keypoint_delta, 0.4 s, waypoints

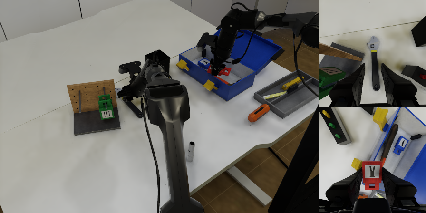R 213 682 942, -9 98 19, 42 -14 90, 45. L -106 746 854, -39 82 41, 83 12 55, 40. Camera 803, 0 68 73, 100 0 0

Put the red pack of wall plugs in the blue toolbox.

R535519596538489575514498482 L502499501501501500501501500
